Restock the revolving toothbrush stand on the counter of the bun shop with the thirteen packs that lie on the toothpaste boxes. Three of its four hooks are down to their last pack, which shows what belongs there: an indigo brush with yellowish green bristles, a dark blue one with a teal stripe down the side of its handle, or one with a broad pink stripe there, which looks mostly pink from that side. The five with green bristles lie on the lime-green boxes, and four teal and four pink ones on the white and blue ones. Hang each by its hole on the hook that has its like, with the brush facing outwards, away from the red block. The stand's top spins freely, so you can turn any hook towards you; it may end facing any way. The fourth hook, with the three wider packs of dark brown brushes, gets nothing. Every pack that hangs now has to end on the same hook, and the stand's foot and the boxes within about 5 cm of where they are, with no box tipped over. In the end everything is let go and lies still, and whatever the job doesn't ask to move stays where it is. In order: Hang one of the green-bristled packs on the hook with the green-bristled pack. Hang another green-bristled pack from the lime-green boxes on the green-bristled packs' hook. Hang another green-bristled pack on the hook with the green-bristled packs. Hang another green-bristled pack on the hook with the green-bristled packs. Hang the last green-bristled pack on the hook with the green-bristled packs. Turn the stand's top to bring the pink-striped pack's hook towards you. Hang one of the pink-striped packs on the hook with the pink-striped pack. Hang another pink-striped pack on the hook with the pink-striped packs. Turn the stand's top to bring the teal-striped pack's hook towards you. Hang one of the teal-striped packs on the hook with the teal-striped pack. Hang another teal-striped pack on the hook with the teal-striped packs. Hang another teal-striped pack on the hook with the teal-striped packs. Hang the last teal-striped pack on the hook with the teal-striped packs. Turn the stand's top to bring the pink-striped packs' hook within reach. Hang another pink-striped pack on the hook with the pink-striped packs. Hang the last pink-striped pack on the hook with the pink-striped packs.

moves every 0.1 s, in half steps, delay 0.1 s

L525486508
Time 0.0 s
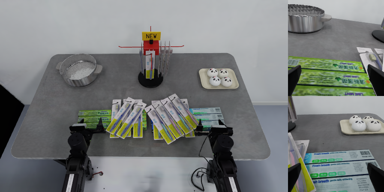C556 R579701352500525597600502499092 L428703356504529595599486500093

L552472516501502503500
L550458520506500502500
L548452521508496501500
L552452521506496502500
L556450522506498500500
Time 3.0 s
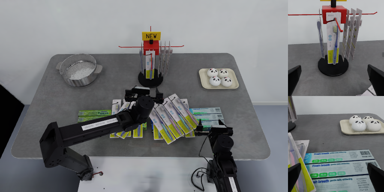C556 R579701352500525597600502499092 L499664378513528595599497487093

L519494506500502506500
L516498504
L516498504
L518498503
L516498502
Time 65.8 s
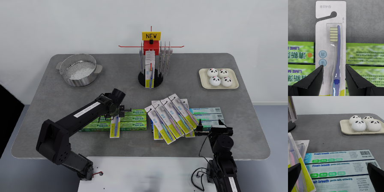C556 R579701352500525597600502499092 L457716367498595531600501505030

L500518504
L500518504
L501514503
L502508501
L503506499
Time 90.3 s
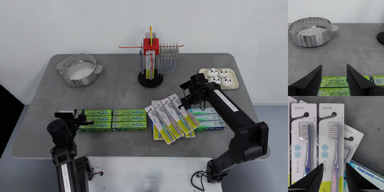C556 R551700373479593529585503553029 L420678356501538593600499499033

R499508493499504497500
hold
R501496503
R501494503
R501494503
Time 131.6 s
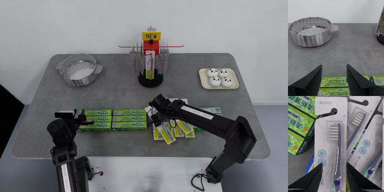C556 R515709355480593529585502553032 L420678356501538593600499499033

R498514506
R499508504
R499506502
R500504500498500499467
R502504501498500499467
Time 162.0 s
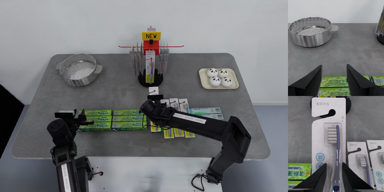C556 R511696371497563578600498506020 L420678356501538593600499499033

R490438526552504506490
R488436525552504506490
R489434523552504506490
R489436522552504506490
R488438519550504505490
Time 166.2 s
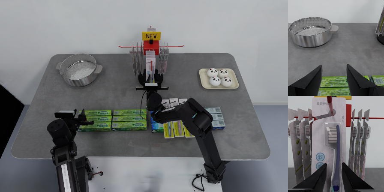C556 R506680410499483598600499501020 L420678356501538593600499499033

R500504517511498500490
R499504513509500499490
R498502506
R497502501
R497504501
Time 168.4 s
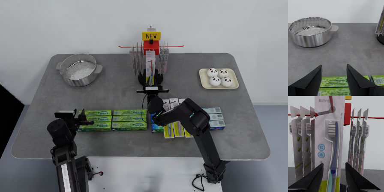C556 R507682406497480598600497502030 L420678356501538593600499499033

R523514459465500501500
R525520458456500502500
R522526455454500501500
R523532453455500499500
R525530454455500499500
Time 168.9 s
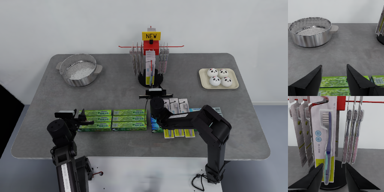C556 R511684396496508600600497505030 L420678356501538593600499499033

R525528454455500499500
R523528453455500499500
R524526451454500501500
R524524449454500501500
R526522450455500499500
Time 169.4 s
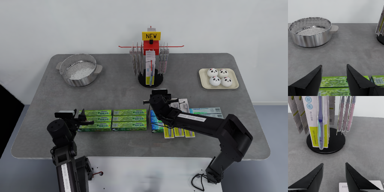C556 R516690385495543590600498506030 L420678356501538593600499499033

R528522451455500499500
R528522451455500499500
R526520450457502500500
R526518450457502500500
R526516450457500500500
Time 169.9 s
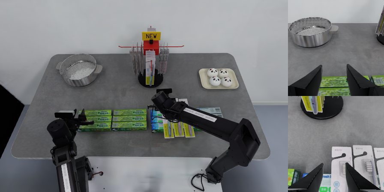C556 R522696374495572569600499508030 L420678356501538593600499499033

R526514452459500501500
R523512458466500499500
R518508466474500500500
R513512479481502499500
R508514490487502499500
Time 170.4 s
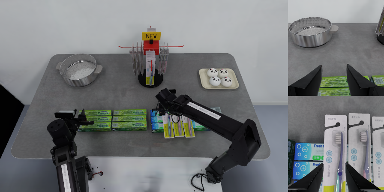C556 R527701364495590544600501509030 L420678356501538593600499499033

R507514494491502501500
R506510496493500501500
R506510496494500500500
R506510496493500497500
R506510496492500499500
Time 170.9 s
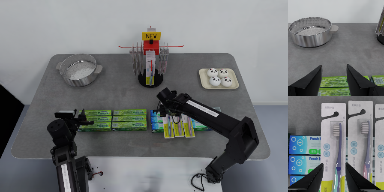C556 R528705362495593536600502508030 L420678356501538593600499499033

R506504500
R504498501
R501496503
R501496503
R501496503
R501494503
R501496503
R501496503
R501496503
R502496501
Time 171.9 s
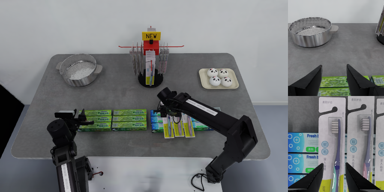C556 R528706362495594534600502508030 L420678356501538593600499499033

hold
hold
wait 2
R500518506
R500530511
R499534514
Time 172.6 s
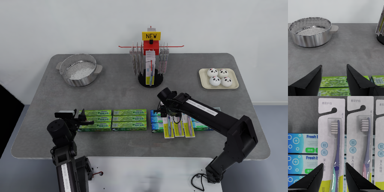C556 R529707363495594534600502508030 L420678356501538593600499499033

R497526514
R497520512
R498518510
R497518507
R497518507
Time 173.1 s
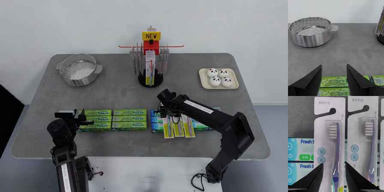C556 R529712365496594535600502508030 L420678356501538593600499499033

R497518507
R497518507
R496514505
R497508503
R497504501
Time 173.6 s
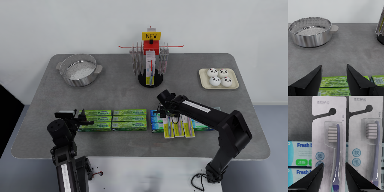C556 R529715366496594535600501508030 L420678356501538593600499499033

R498504499500500500470
R498504499500500500470
R498504499500500500480
R498502499500500500480
R498502499500500500480
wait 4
R495468502506500500490
R489434506514500501490
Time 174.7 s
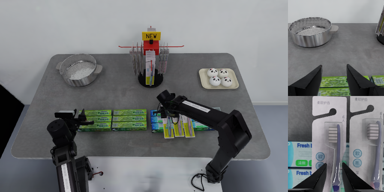C556 R528715366496594535600501508021 L420678356501538593600499499033

R482428512530502501490
R483442517539504500490
R480454518543506500490
R478452523547506501490
R474448526549506502490
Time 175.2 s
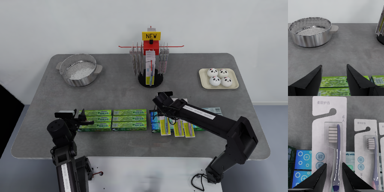C556 R523703368495582557600499509021 L420678356501538593600499499033

R476446527549508502490
R477444525549508502490
R478444523548506504490
R476444523548504504490
R476442523549506502490
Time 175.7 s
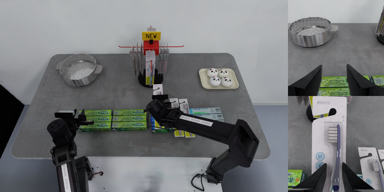C556 R516694373496557582600497507020 L420678356501538593600499499033

R476440523549506502490
R477444521549506502490
R477444519548504504490
R476442518548504504490
R482452523535504503490
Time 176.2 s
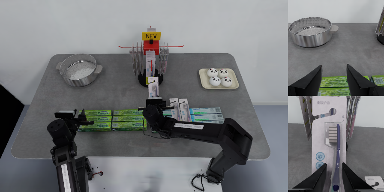C556 R509683377497524597600496504020 L420678356501538593600499499033

R490466524523504503490
R497478523513502501490
R499482519511502500490
R497486518508502501490
R497488518508500501490
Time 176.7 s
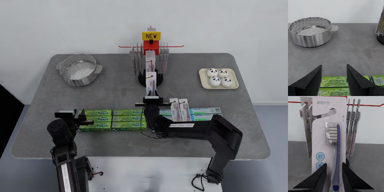C556 R507678381499509600600496502020 L420678356501538593600499499033

R497488518508500501490
R498488516508500501490
R498490510
R500492506
R499494504
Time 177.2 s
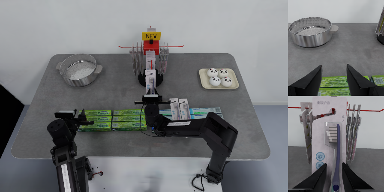C556 R506677384499504600600496501020 L420678356501538593600499499033

R501496503
R501496503
R501496503
R501496503
R499496502
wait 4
R500500511
R500500522
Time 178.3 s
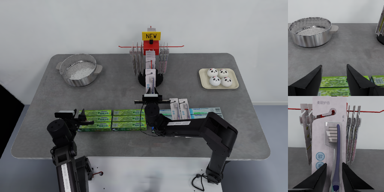C556 R506676384499504600600497501020 L420678356501538593600499499033

R500504528
R499508525
R497512529
R497518533
R498514542
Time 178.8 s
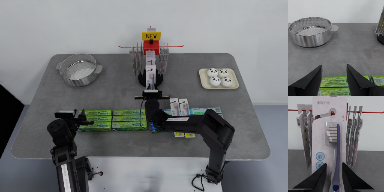C556 R506677391499503600600497501020 L420678356501538593600499499033

R499508547
R499508547511498500490
R499514540520498499490
R498510532524500499490
R498500516517500500490
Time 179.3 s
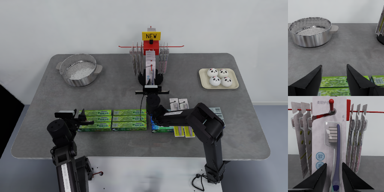C556 R506680402499496600600497501020 L420678356501538593600499499033

R499500514515500500490
R498500516513500499490
R500506517513500499490
R499504514513498499490
R499504514512498498490
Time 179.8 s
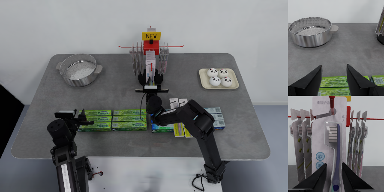C556 R506680406499484599600497500020 L420678356501538593600499499033

R499504514512500498490
R500504511509500499490
R500506506
R499506502
R497506501
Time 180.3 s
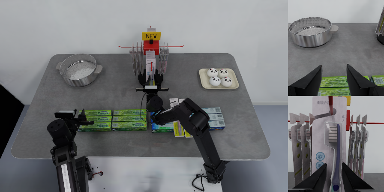C556 R506679408499477597600498500020 L420678356501538593600499499033

R497508501
R497510501
R498510499
R498508499
R498504499
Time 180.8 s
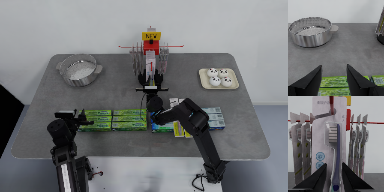C556 R506680408499477597600497500020 L420678356501538593600499499033

hold
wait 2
R500502500500500500514
R500502500500500500509
R500500500500500500507
hold
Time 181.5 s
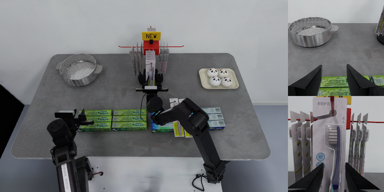C556 R506680408499477597600497500029 L420678356501538593600499499033

hold
hold
R514496475498494499500
R529490449496488499500
R523482459499490502500
